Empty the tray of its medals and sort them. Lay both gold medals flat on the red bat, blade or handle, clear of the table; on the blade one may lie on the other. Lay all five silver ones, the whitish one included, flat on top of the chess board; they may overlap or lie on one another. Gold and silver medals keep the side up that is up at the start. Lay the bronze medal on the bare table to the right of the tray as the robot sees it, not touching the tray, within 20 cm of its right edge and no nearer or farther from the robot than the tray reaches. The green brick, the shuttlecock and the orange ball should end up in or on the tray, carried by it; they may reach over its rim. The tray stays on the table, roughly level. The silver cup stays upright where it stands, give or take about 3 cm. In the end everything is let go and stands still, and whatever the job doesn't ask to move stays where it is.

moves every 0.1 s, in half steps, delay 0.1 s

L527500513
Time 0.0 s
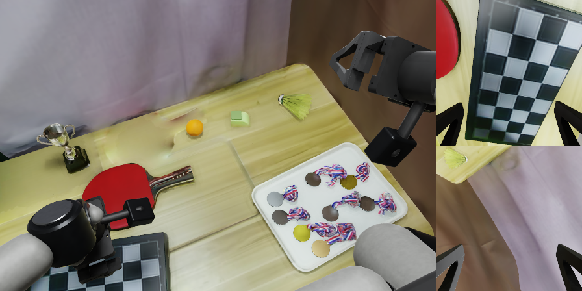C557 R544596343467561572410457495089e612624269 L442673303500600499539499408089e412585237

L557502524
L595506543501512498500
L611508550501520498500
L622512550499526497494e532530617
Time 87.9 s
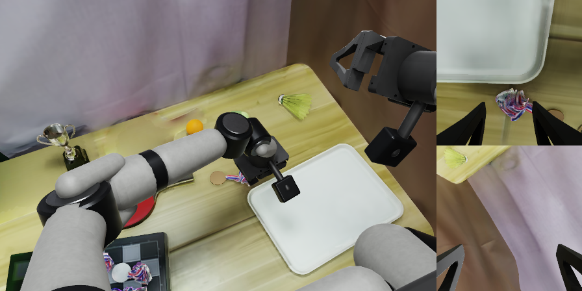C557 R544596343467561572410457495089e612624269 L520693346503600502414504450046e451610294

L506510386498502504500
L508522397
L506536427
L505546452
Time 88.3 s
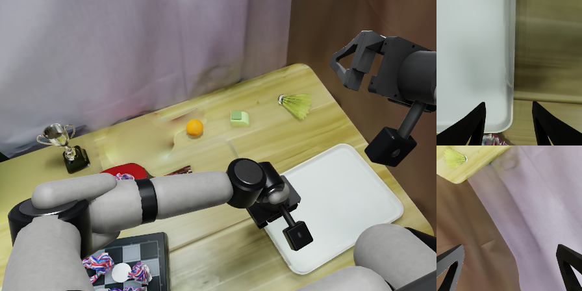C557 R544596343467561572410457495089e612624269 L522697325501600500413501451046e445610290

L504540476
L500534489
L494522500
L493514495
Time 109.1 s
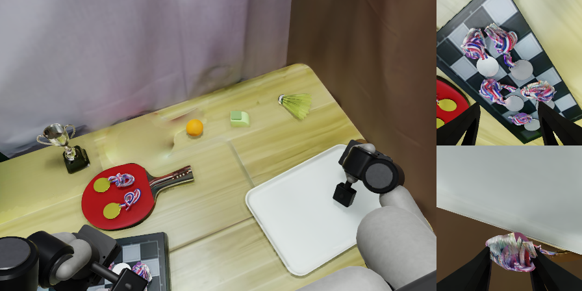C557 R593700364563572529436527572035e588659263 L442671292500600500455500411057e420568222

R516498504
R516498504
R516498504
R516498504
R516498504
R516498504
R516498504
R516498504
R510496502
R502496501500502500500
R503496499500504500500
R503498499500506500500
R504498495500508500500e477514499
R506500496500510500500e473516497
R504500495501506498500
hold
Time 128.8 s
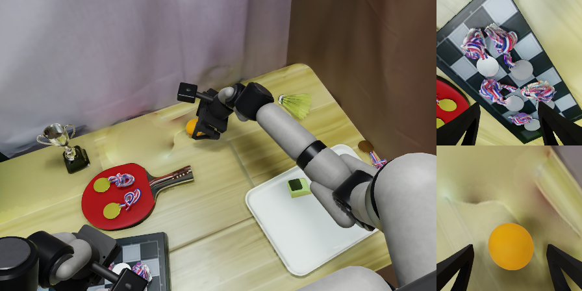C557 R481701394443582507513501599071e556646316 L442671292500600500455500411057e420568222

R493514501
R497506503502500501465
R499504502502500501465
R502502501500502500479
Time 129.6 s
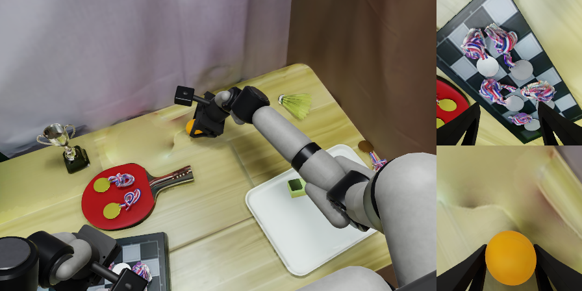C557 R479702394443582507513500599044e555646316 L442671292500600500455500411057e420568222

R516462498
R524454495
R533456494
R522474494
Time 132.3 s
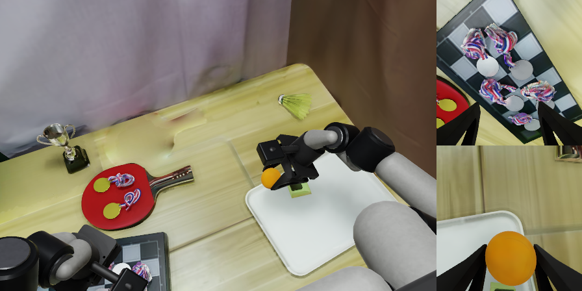C557 R525690342446582481465498593044e605642278 L442671292500600500455500411057e420568222

R527564461498494499490
R516550483
R509540495
R502524501501500498524e503494508
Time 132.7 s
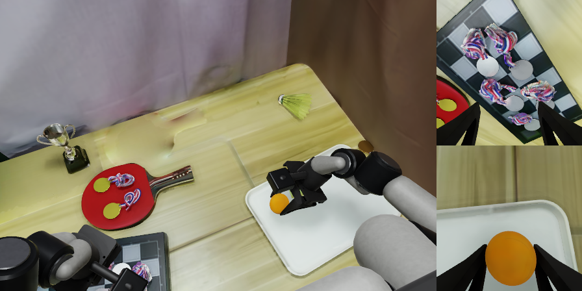C557 R529700337446582478462500592044e607642272 L442671292500600500455500411057e420568222

R502514501501500498524e503494508
R500504504503500499517
R500502504
R500502504
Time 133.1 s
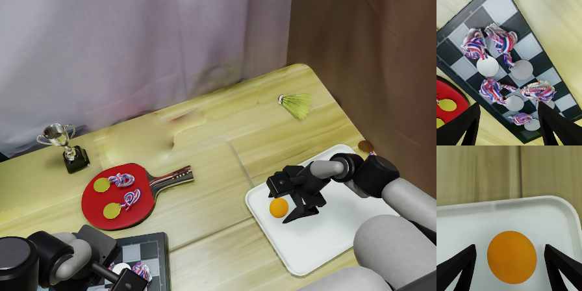C557 R529701336447582477462501592066e607642273 L442671292500600500455500411057e420568222

R500502504
R500502504
hold
hold
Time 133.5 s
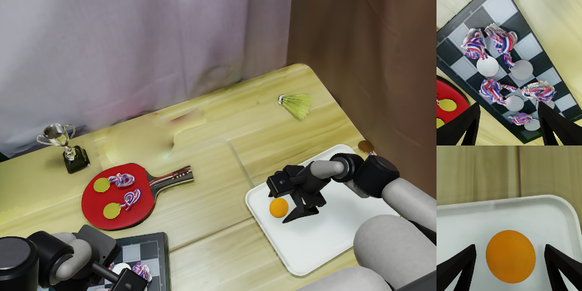C557 R529702336447582478462501593066e607642273 L442671292500600500455500411057e420568222

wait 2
R501476503500500500506
R501452503500500500506
R497436518500508500500
R492438529501516498500
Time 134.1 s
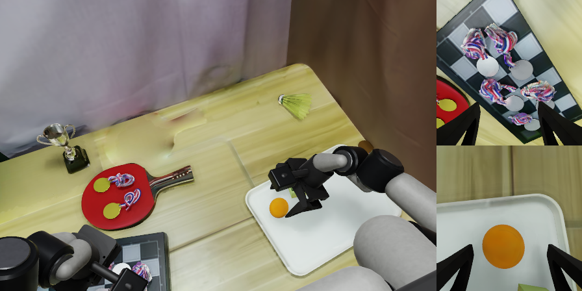C557 R530694339448583481464499593071e607641274 L442671292500600500455500411057e420568222

R496446561503534493500
R497446590506546490500
R504456610509552489500
R509462619512552488500
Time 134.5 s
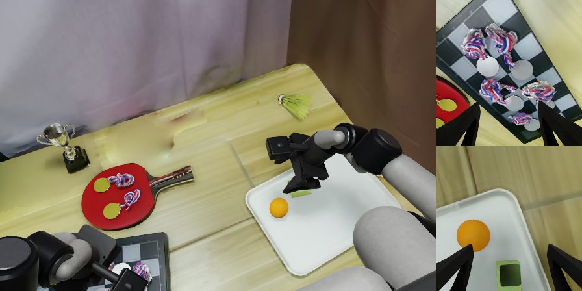C557 R531686355452587497493499600071e605640282 L442671292500600500455500411057e420568222

R519470627512550488500
R524472629511548489500
R529476629511548489505
R530480627511550489505
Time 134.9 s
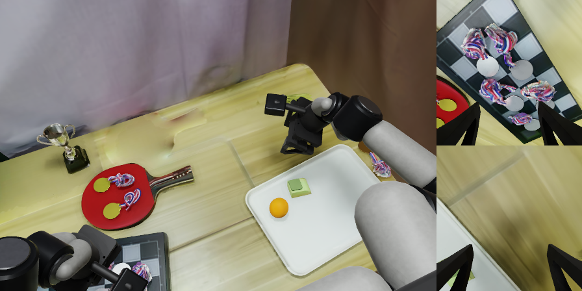C557 R537683379464591518528492596073e599638297 L442671292500600500455500411057e420568222

R533486620511552489500
R531490613510550491500
R526498595509542493500
R521506580507536494500
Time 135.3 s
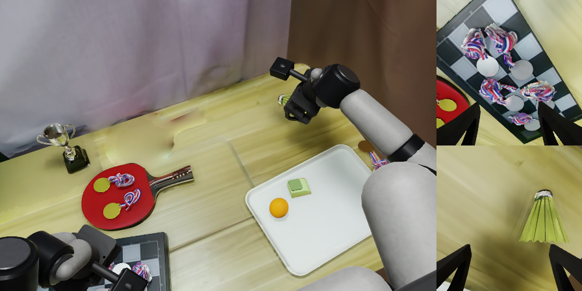C557 R546683402482592535558482579076e589637309 L442671292500600500455500411057e420568222

R511518557503524497500
R503526540502514501500
R496516520
R491506505
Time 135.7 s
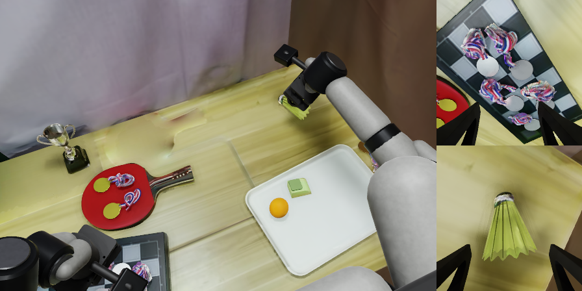C557 R549688411489592538568479571076e581638314 L442671292500600500455500411057e420568222

R493496501
R493496501
R494498500
R494498500
R494500500
R496500500
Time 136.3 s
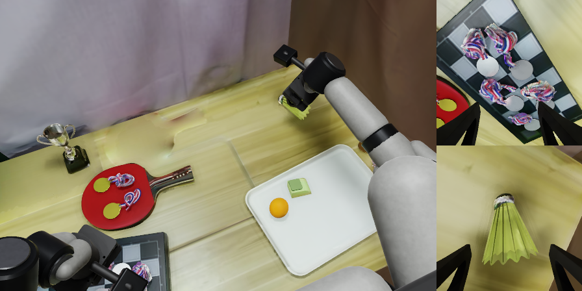C557 R549688411488592538568480571076e580639314 L442671292500600500455500411057e420568222

hold
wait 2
R495526511
R492554520
R493562517
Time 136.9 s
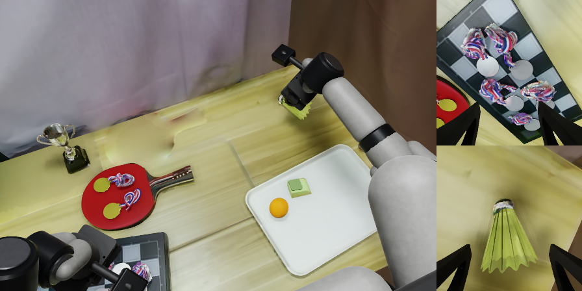C557 R548691414488591539567479571076e577640315 L442671292500600500455500411057e420568222

R491554511
R494540510
R495530511
R497518507
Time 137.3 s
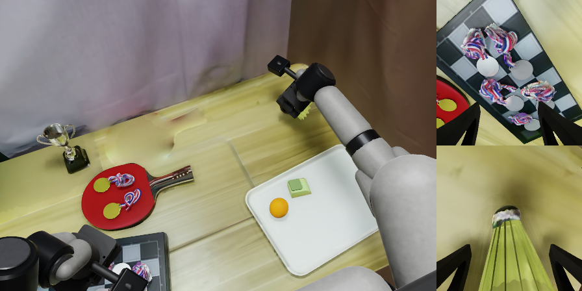C557 R546701415488592538567480571076e572642315 L442671292500600500455500411057e420568222

R498512504
R501506503501500498495
R504506502501500498495
R504502502500502500491
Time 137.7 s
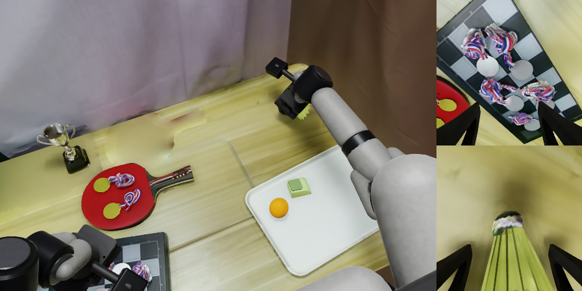C557 R546702416488591539567479571071e570642316 L442671292500600500455500411057e420568222

R503504499498502499491
R503502499498500499491
R504500500500502500491
R504498500500502500491
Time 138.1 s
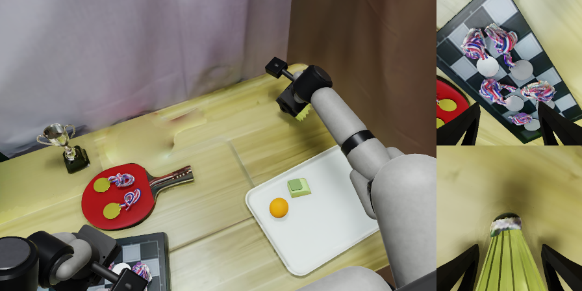C557 R546703416488592538567479571056e570642316 L442671292500600500455500411057e420568222

R503498497498500499491
R502478494500500500491
R502462490500500500491
R504452486499498502491
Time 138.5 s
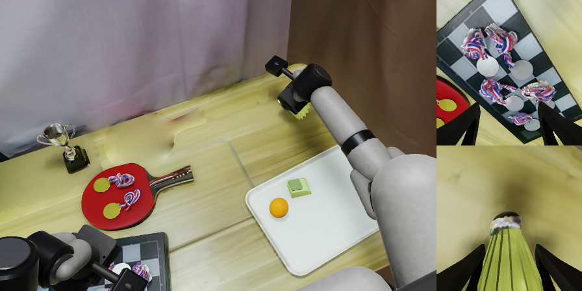C557 R545698416488591540568478570048e572641316 L442671292500600500455500411057e420568222

R508454480497500501495
R504474484497500501495
R502500490496500500495
R499510491495500502506
